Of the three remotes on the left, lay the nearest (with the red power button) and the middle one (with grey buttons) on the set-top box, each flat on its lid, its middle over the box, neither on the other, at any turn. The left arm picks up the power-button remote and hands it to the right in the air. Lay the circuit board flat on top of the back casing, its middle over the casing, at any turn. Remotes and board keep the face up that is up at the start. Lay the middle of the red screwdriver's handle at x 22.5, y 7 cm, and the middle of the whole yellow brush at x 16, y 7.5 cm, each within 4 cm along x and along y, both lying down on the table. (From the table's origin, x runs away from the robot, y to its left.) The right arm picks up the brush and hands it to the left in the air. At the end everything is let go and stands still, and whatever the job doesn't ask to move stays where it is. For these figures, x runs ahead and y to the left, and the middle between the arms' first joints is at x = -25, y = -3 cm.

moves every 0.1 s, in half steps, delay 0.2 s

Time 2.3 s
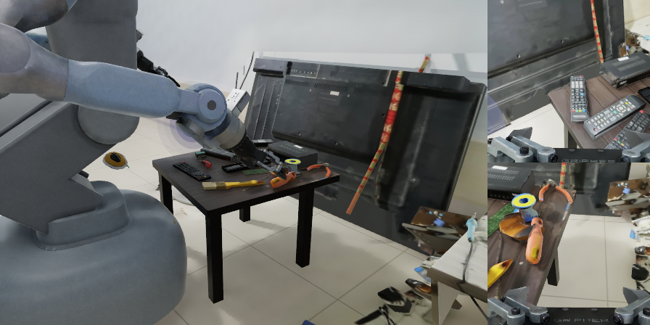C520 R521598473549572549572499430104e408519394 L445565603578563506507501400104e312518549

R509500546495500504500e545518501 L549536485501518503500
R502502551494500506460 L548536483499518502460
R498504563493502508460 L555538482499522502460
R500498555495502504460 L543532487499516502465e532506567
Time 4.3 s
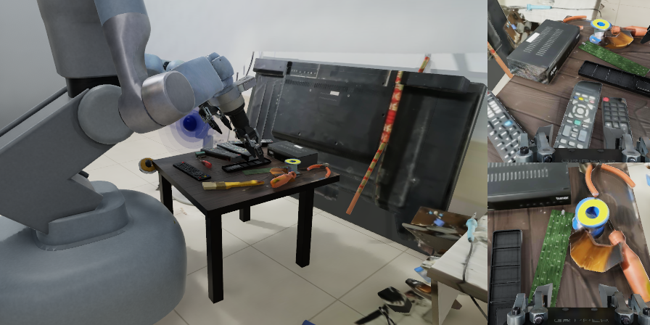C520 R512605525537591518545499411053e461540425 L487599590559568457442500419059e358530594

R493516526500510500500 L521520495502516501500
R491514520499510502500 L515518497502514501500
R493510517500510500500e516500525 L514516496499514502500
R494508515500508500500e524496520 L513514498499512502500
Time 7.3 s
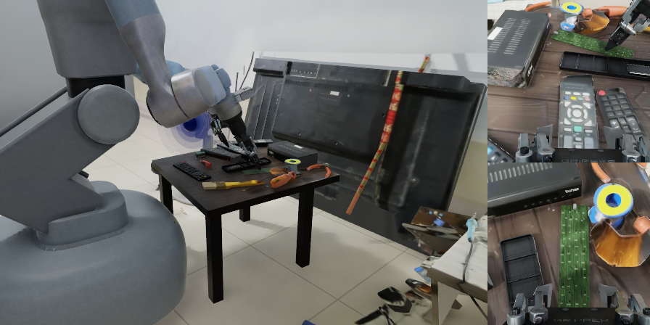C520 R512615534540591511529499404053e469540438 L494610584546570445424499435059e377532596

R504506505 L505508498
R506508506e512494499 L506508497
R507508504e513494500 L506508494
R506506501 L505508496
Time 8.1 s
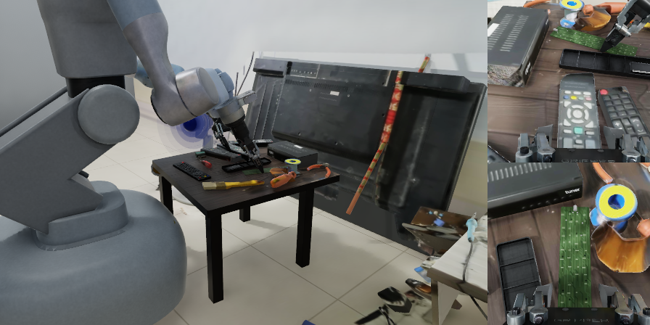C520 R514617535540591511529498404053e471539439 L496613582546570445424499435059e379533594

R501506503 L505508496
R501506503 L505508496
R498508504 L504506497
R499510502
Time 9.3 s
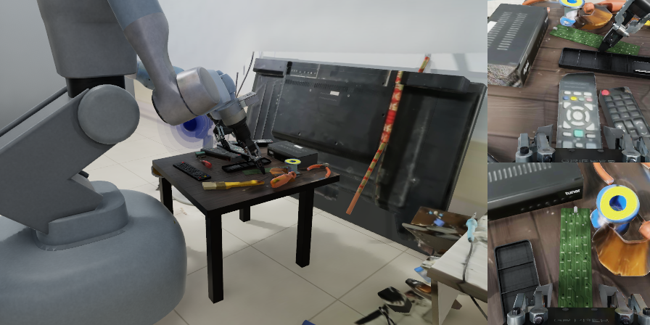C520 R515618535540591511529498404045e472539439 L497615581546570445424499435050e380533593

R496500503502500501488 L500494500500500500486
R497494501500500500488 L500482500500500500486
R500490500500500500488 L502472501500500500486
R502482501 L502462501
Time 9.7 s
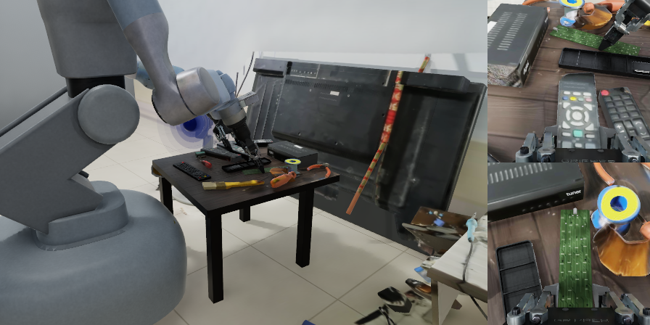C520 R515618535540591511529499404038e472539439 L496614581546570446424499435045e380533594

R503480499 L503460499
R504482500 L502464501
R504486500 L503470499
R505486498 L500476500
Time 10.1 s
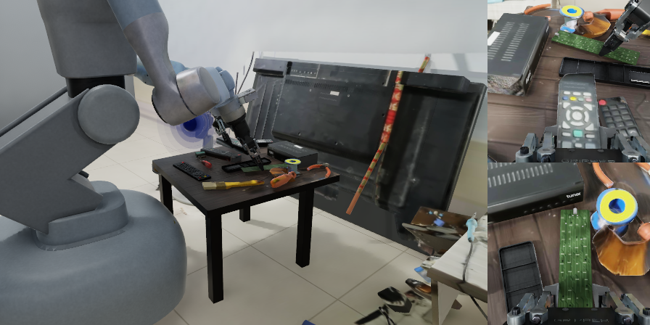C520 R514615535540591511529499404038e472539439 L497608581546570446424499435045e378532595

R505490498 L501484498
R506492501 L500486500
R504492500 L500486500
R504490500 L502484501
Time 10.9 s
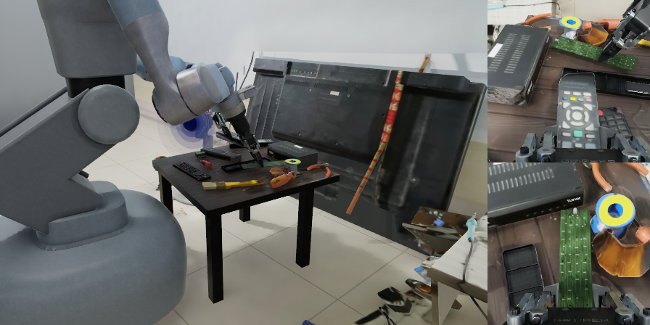C520 R514613535540591511529499404038e472539439 L497603581546570446424499435045e376531596

R505496498 L502494501
R504498500 L502494501
R504498500 L502496501
R504498500
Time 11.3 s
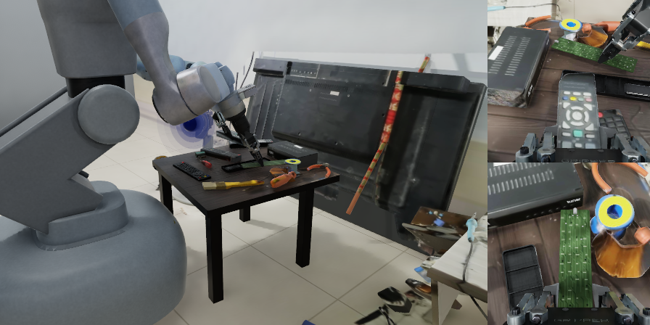C520 R514612535540591511529499404038e472539439 L497602581546570445424499435045e376531596

R504498500
R503498499
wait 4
R496500503500496500490 L516496500500494500490
R491500504500494500490 L533492497500486500490
R482500508500488500490 L558492490499476497490
R473500513500484500490 L568496487498470499490
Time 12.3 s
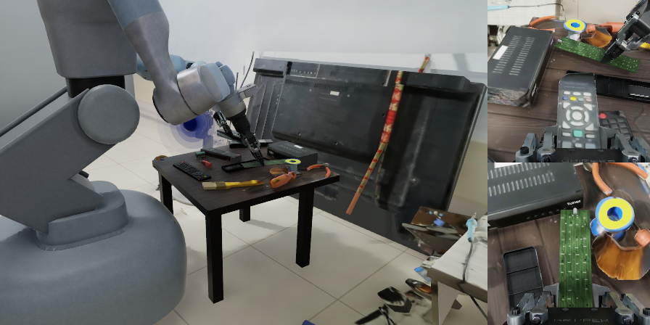C520 R514612536540591512530499405038e472539438 L500601582549570448428499431045e377532595

R480502507500488500490 L546502486499480502490
R479502509500488500490 L549500490500478500490
R477502508500484500490e522486489 L564502496501468498490
R471502512500482500490e528482490 L569500482498466499490
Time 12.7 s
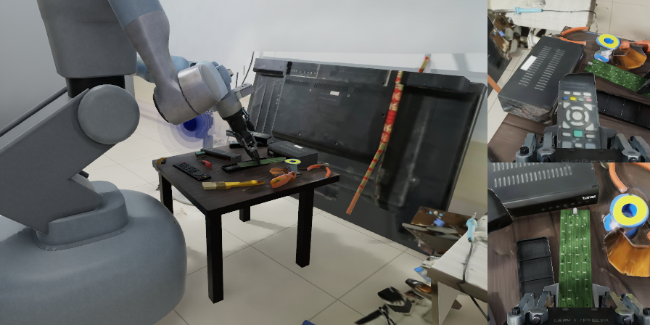C520 R511612537539591516539499408038e474537437 L511600582558571459442499418045e381536589

R478498511500482500490 L563502484498466499490
R475500512500482500490 L559500488500464500490
R480500507500482500490 L553502486500464500490
R479500509499480502490e532478492 L551500486498464499490
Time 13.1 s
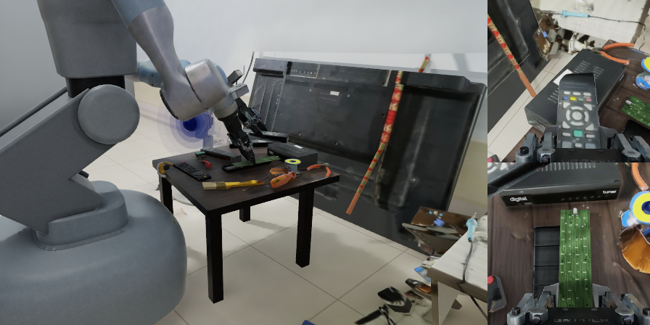C520 R507612539537591520551499414038e478535435 L524600580567570475466500406045e386541578

R485498508500482500490e538474493 L545500488498464499490
R486500509500482500490 L540504490498464499490
R485504506500482500490 L535506489498466499490e528510444
R494502503500490500490 L518510492499480502490e513502484
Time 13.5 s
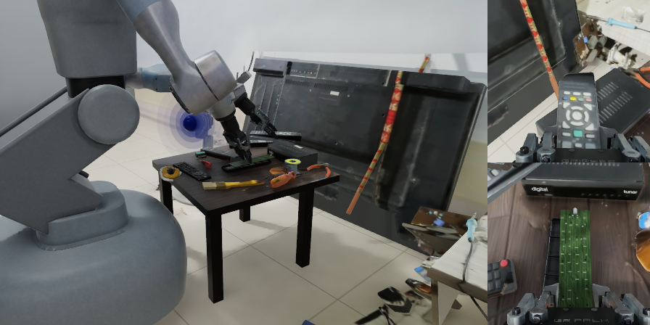C520 R503612540533591525562499421038e483531433 L534600578572569494492500400045e392546565

R493504501500490500490e531476501 L514516491501484503490
R491506504500488500490e538472502 L518512496500478500490
R496506503498488499490 L516514488497478501490
R494506503500494500490 L506516494499488502490e506498501
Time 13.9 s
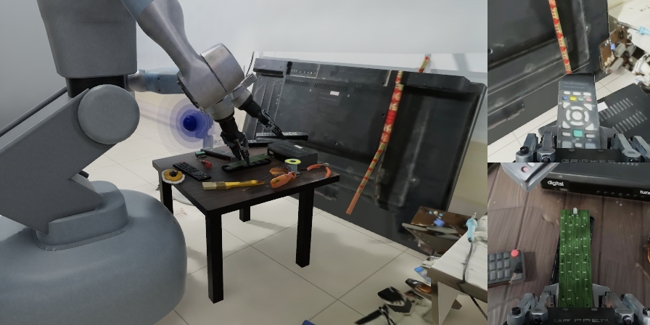C520 R502613541531591528568499427038e486528432 L538601578572569506509499400045e396546558

R496506498500496500490 L505514496499492502490e504496522
R496508498e522482505 L506512501504494502490
R496508498499496502490e527478508 L510508494502494501490
R499506502 L509510491500492500490
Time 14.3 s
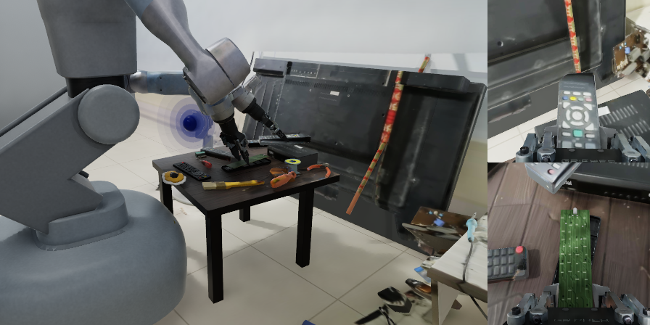C520 R501614541530591529571500429038e489526432 L540603578571570512517499401045e398546556

R500506500 L507508495e507496520
R496508500 L505510496e504494539
R495506502e511492506 L503508504
R497504501e511492506 L501504498
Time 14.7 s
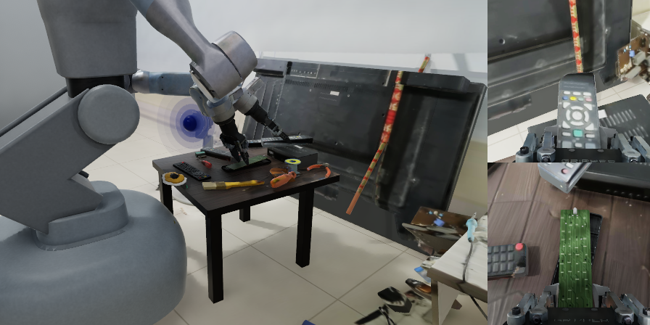C520 R501614541529591529572499430038e492523433 L541604577571570514521498402045e399546556

L499504497
L499504497
L498504499
L498504499
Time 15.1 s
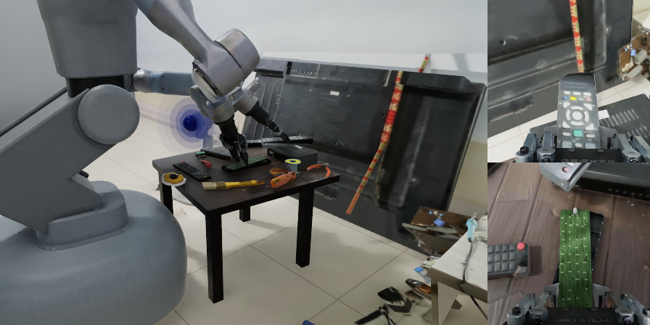C520 R501615541529591529572499430038e493523434 L541604577571570514521498402045e400545558

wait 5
R500498500500498500516 L498496499500500500514
R500498500500498500516 L496490498500500500513
R500474500499500497513 L488468498500502500510e487498529
R497450501 L480452498e476496540
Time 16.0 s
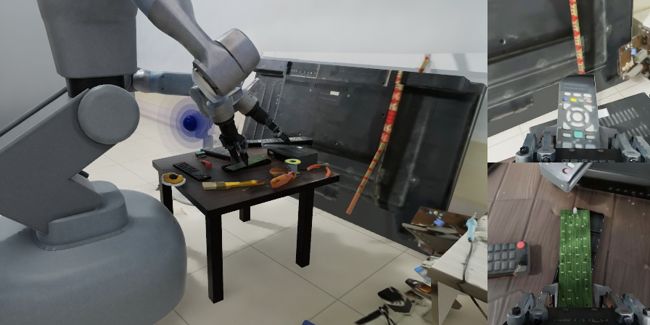C520 R501615541529591529572499431050e494522434 L541604576570570514521499402055e398545560

R497430510503494499500e528470495 L466460504502508501500
R499424511503490499500e533462493 L454476498500512500500
R500438509504490497500 L452492508504510502500
R494442515504484497500 L446496498501514503500e452478572
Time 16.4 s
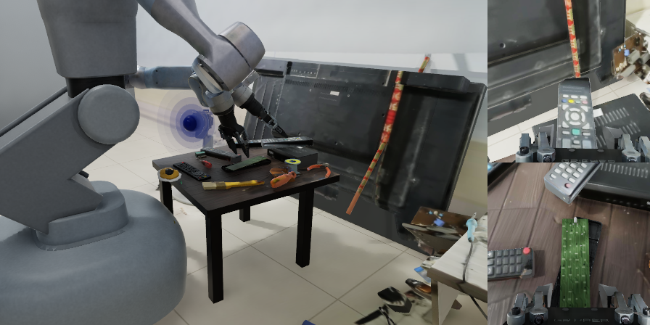C520 R501603541529591530574499432053e497518433 L534598577570570511517499401057e392544569

R492440514504478497500 L436496500500518504500e441472580
R495442518506480497500e538450498 L440496511503516504500
R494462515505478496500e539446499 L441494500499518502500
R493476517505472496500 L431498497498520504500
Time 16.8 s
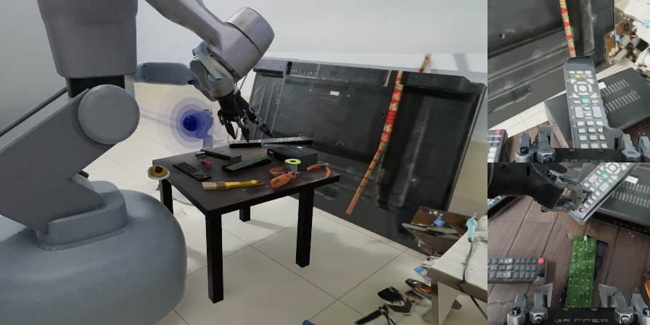C520 R500593544526590536581500442053e502512431 L522597579569572505507500400057e381539583

R496486512504478497500 L443500505500514504500e458458566
R497494510504480497507e525458500 L445498500500516504500e462448570
R492498514504472497507e529448505 L437496503503522504500
R503498506502480496505 L454496505501514503500
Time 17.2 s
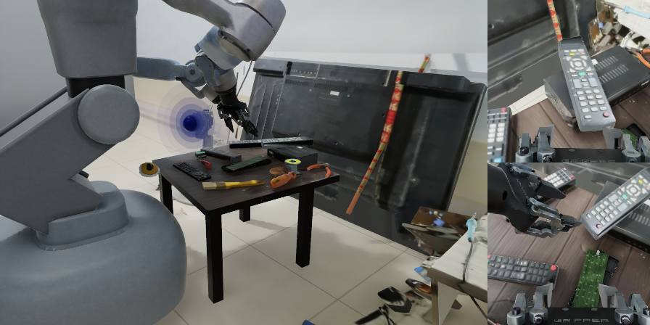C520 R499590547520588543590500457055e507504430 L510598579567574495495498400057e372532594

R504500505502480496500 L453498502501514503500
R496500512505472498500e520456504 L438498496500522504500e467438557
R499502511506470497500e524446506 L427504508503524506500e468424564
R506500510506468494500 L437500507502524505500
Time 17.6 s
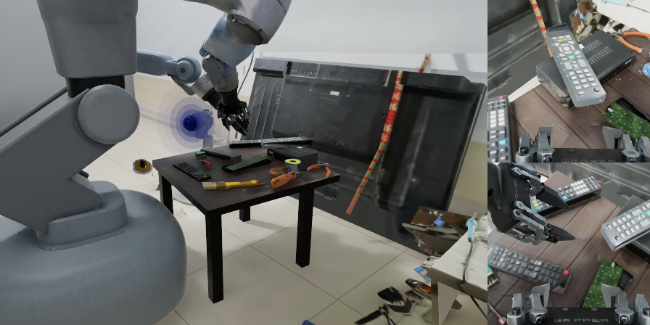C520 R498590550512586549597501475060e511496431 L499598580564576487482498402057e365523604

R500502509504468497500 L443504501502524505500
R504500509505470498500 L445508505503524506500
R504500509505470498500 L449512502502524505500
R503502506505470498500e517460516 L453516507503522504500
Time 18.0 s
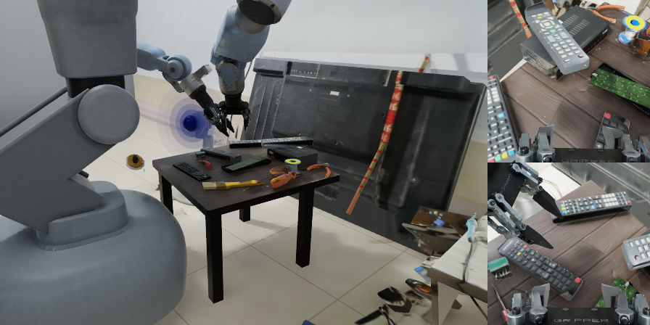C520 R497589553501583555600499499060e514488432 L487599581558578477465499406057e359511612

R502502508507470499500e515462519 L456522510503522506500
R503502506505470498500 L464520508503520506500e506472519
R507502504503482499500 L480512507503512504500e506478515
R504500505503484499500 L480512507503512504500
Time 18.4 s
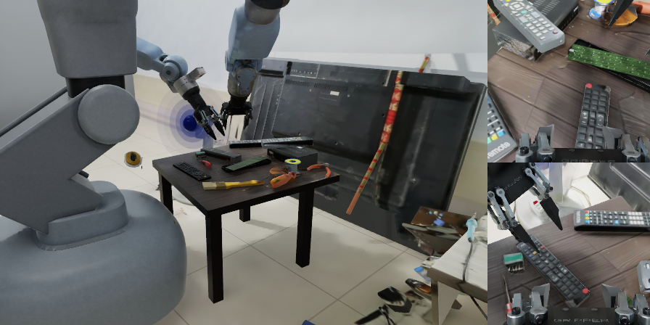C520 R497590555488581558598499521060e517482434 L478602582551580470450499413057e358506616

R498500504503480499500 L482510504501514503500
R503502504503484499500 L482510508501512503500
R504502505502490501500 L489506508502508501500
R501502503500494500500 L490506506
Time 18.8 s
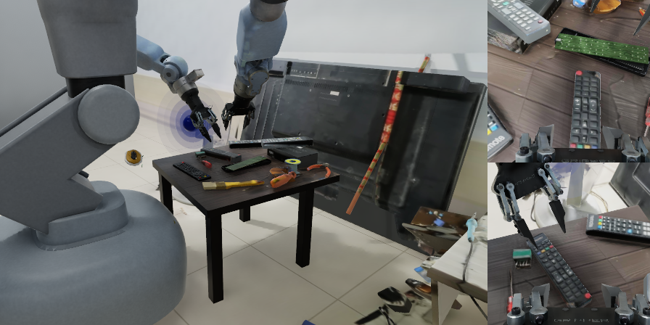C520 R497590556481579558594498533060e518480436 L475604582547581466442499418057e359503617

R503500504501494498500 L489506503502504501500
R498500504502494501500 L487508502
L487506502
R500500504 L492506502
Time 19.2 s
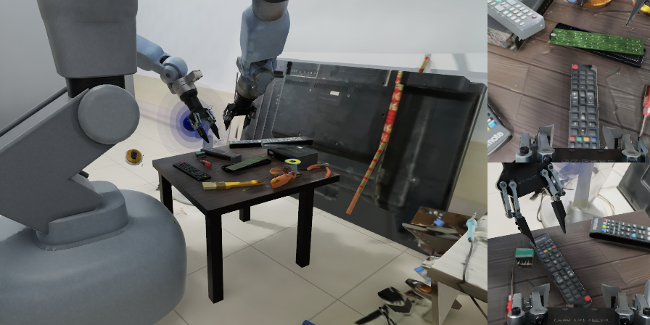C520 R497590557478579558593499537060e518480437 L474605583546582465440499420057e359502618

R497500505 L493510501
L496508500
L497504501
hold
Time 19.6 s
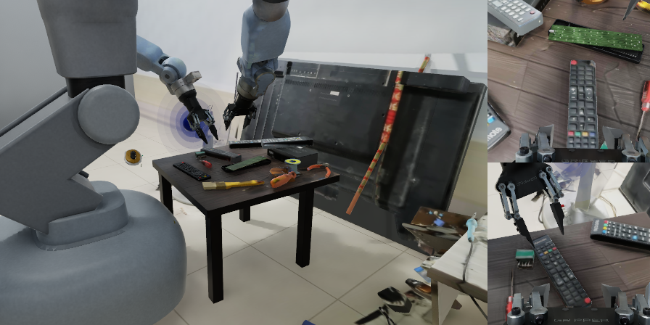C520 R497590557478579558593499537060e518480438 L473605583546582465440500420057e358502618

hold
L500504496
L500508491
L504518484
L509528480
L510530481
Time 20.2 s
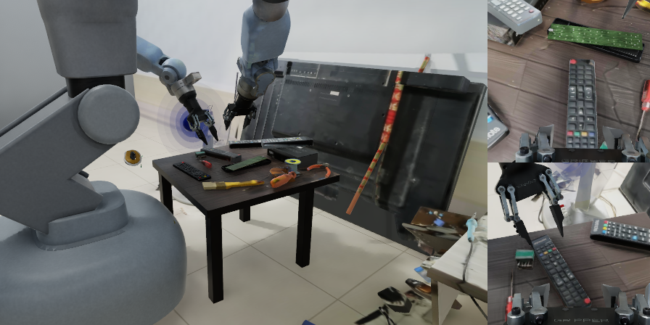C520 R497590557478579558593499537060e518480438 L473607582546582466440500420057e359504617

L512528486
L512524491
L512522491
L508516493
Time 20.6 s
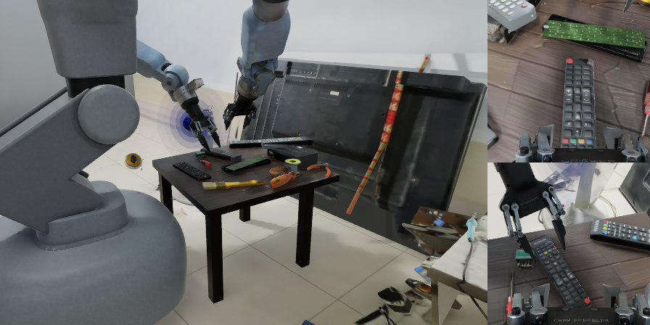C520 R497590557478579558593499537060e518480438 L476612579546582465440499420057e362507616

L505512496
L503506499499500502467
L501504498499500502467
L501500498500500500477
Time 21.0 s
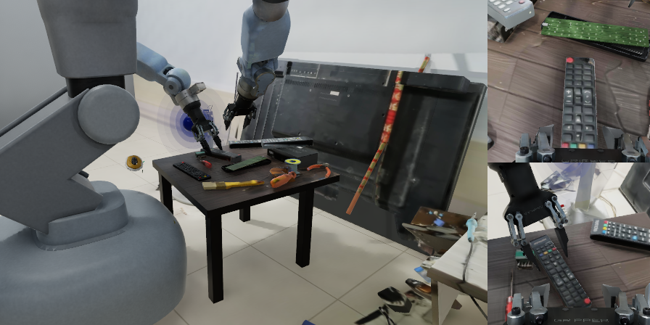C520 R497590557478579558593499537060e518480438 L477615578545582465440499420047e364509615

L501500498500500500487
L501500498500500500487
L501500498500500500487
L501482498
L501464498
L509430500500504500490
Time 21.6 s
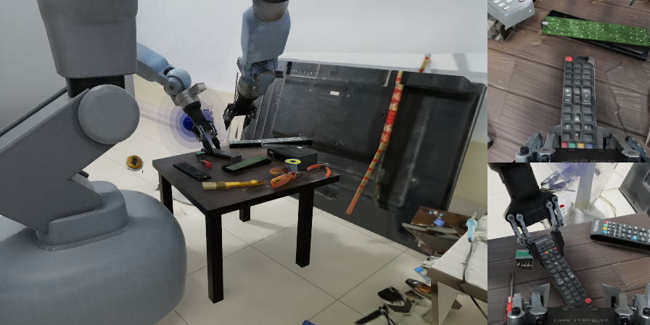C520 R497590557478579558593499537060e518480438 L476615578545582465440499420037e364508615

L518406501500510500490
L534416500500524496490
L541440500500536496490
L538472505501536498490
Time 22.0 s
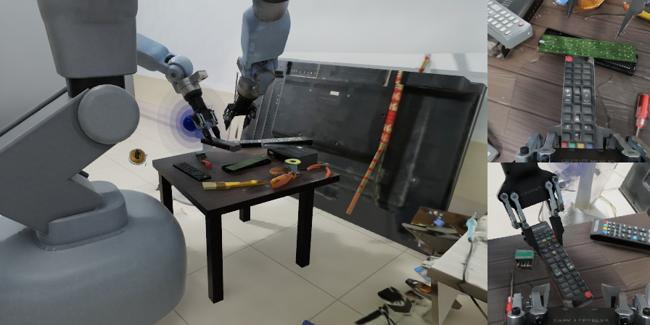C520 R497590557478579558593499537060e518480438 L479600577541582461433498426037e366505618

L534488509501530498490
L522500510500522500490
L517502507500522500490e539510496
L515500506500522500490e537510495
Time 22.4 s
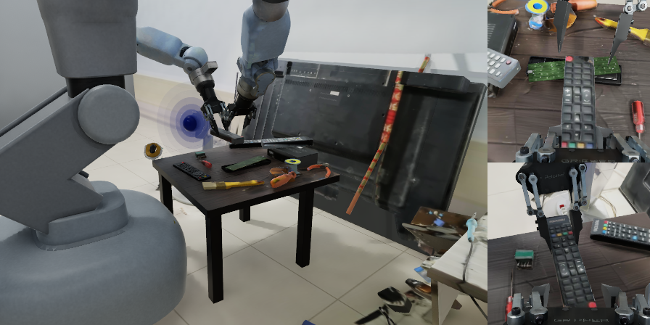C520 R497590557478579558593499537060e518480438 L485597577531582452418498443037e376504620

L518496505500520500490
L516496509501514498490
L513498505501510498490
L510500503502510501490
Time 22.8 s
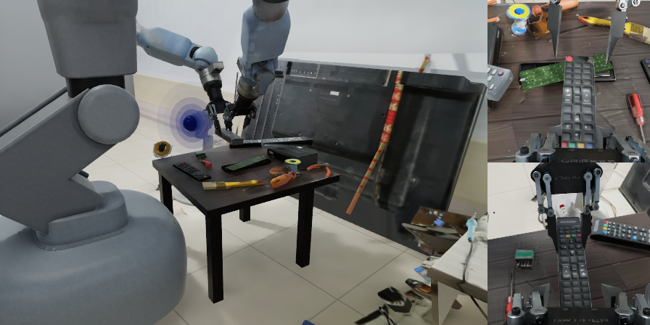C520 R497590557478579558593499537060e518480438 L488597577524582448410499456037e383505619

L511498501500508500490
L508498502
L502500505
hold
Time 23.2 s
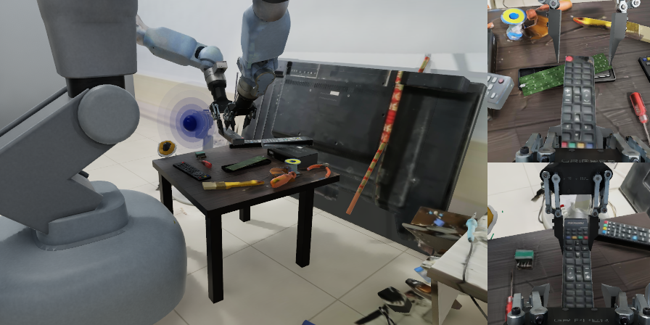C520 R497590557478579558593499537060e518480438 L489597577521582447408499461037e387505619

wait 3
R501504503
R502510508500498500500
R499522515
R498530521
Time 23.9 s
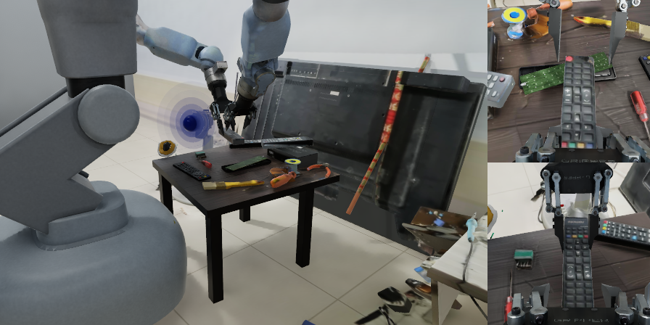C520 R498591558478579557593499538060e518481440 L489597577521582447408499461037e387505619

R494532519
R497530519
R497526514
R495520513
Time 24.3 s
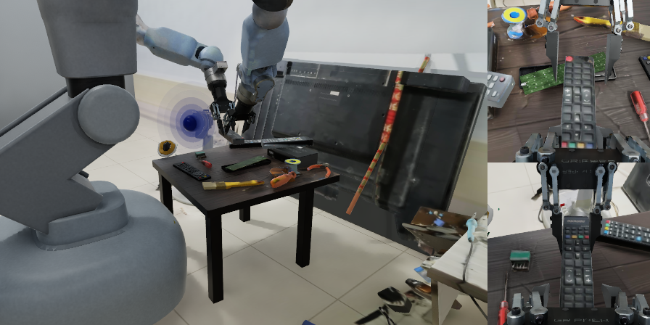C520 R496596562477579557592499538060e518484444 L489597577521582447408499461037e387505619

R497516510
R498512508
R501506503500500500465
R501502503501500498465
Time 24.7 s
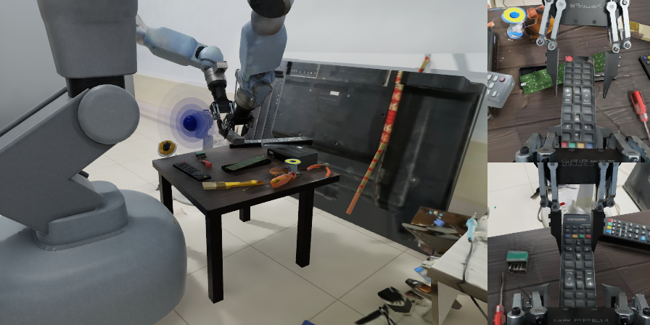C520 R496600564477579557592499538060e518487447 L489597577521582447408499461037e387505619

R500500500500500500475
R500500500500500500488
R498500499500500500488e497508494
R498500499500500500488e497508494
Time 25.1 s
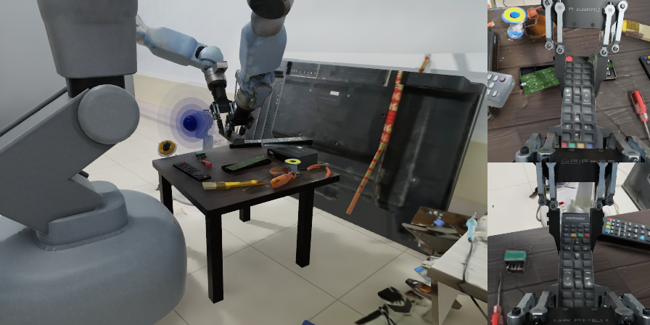C520 R496600565478579557592498538038e517487448 L489597577521582447408499461037e387505619

L499496502500500500519
L497490505500500500519
L490470518500500500515
L485456533
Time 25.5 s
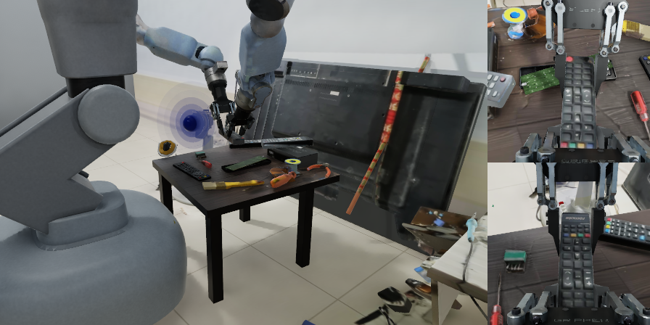C520 R496600564478579557592498538038e517488447 L489596577521582447408499461052e386504619

R517492498500508500490 L483468516
R534486496500516500490 L479486489500496500500
R557488492500528500490 L468498462500496500500
R565494490502536501490 L458502455500494500500
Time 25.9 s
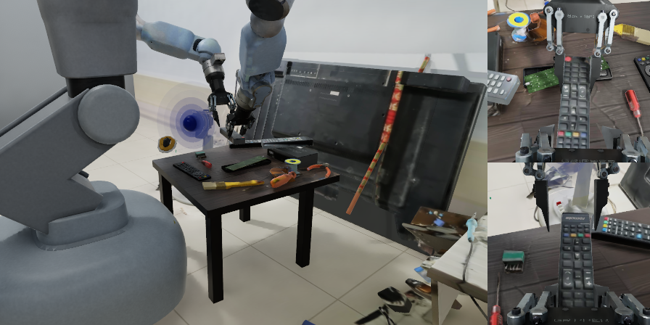C520 R499599564481579558594499533038e517488445 L487590580522582447408499460055e382501621

R541500491500522500490 L471502466
R537500490500522500490 L470502468497498501500
R556496494500534500490 L469500465498494499500
R565500485500540500490 L461504459497494501483e456510492
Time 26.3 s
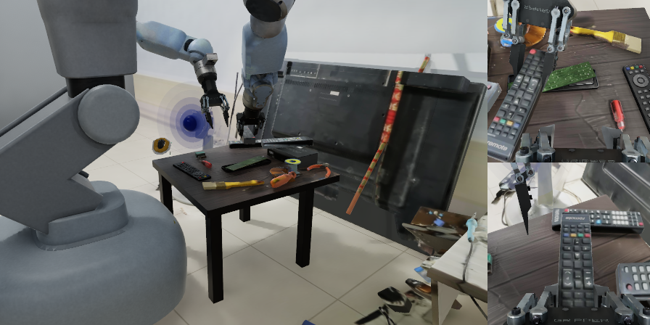C520 R509598562493579562599498513038e516489439 L481589573525582448410500457055e375501621

R559500488500538500490e485528474 L462504457497494501483e460512490
R553500490500538500490e484532480 L467516464500492500488
R552498492502538501490 L468524467499494502500
R548500492500538500490 L470538468497494501500
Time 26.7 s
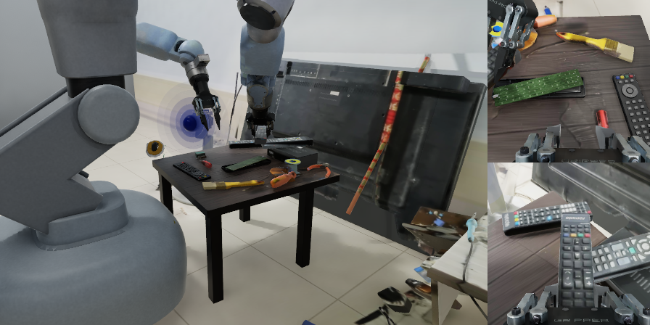C520 R522598559512579561599498483038e513493435 L475591566528581449412500452039e369503620

R549500490500538500490 L471548473497494501500
R539500496502538501490 L470552475499494502500
R536498497502538501490 L477550479499494502500
R530498498500536500490 L479542480
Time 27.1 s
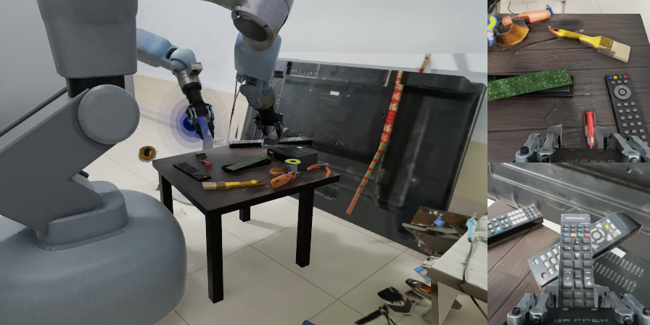C520 R532598556529579555589498455038e511498434 L471598560531580449415500448038e366505618

R533498497500538500490 L482538488499496502500
R528500499502538501490 L488528493e491516488
R529500497500538500490e478544524 L488524496
R524504497500538500490e475548530 L496512498
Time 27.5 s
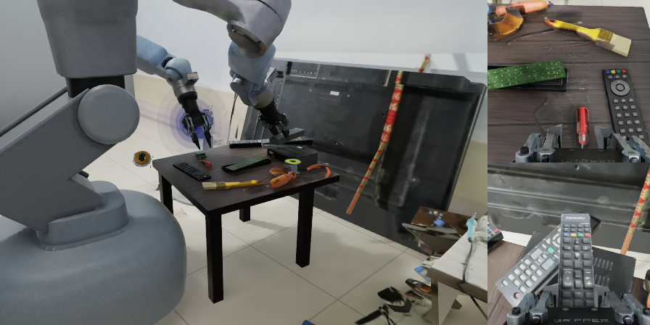C520 R538598555543579545574499432038e508505438 L468605557532580449416499446038e364508616

R522508498502540501490 L496508503
R519520494500540500490 L497504501
R517524498500538500490 L495504502
R510528499500528500490 L496504500
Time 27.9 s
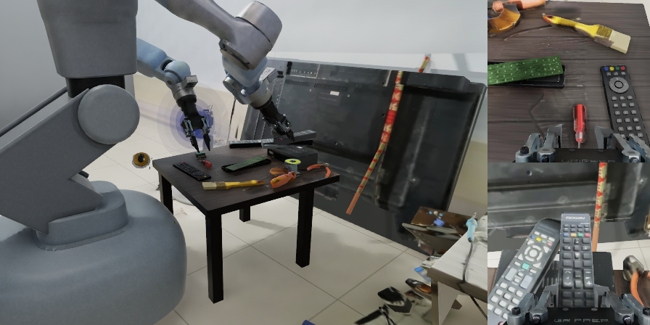C520 R542599555554578531551498414038e504513445 L468606557532580449416499446038e364509615

R506524497500516500490 L496504500
R505520496498510499490 L497502501
R504516497500506500490
R502512501
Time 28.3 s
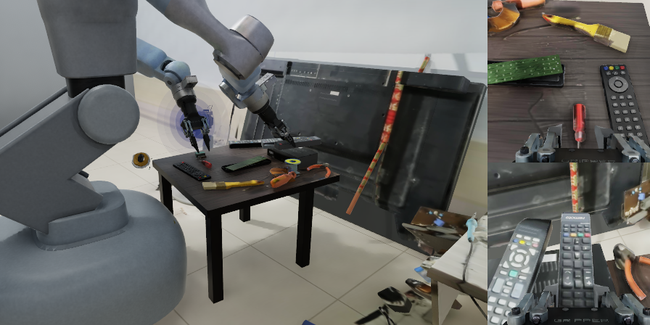C520 R543604554558578523538499408038e501517451 L468606557532580449416499446038e364509615

R504512497
R504508500
R502510501
R499510502e489512503
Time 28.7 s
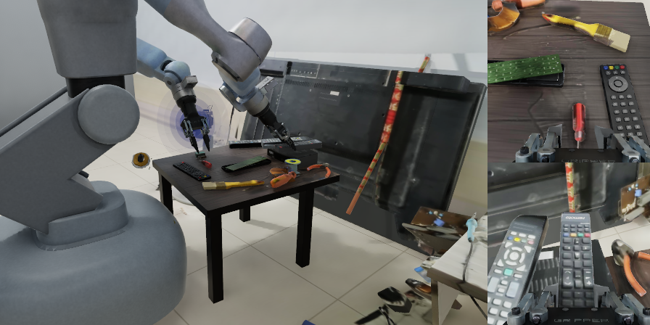C520 R543606554558579523537499407038e500519452 L468606557532580449416499446038e364509615

R500508500e490512501
R499504502
hold
hold
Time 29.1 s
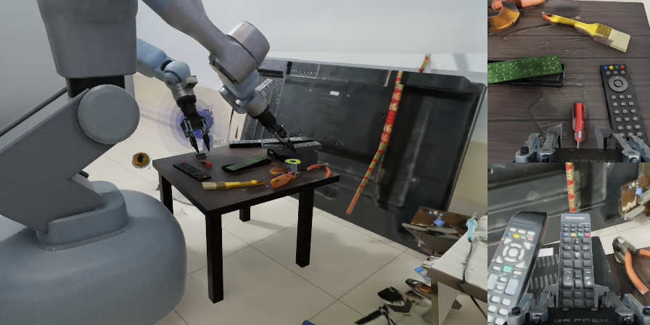C520 R543607554558579523537499407038e499520452 L468606557532580449416499446038e364509615

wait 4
R498498499498500499516 L500506496
R496494498498500499516 L500510491500502500500
R490470497500500500513 L504518484
R485450494 L509522480
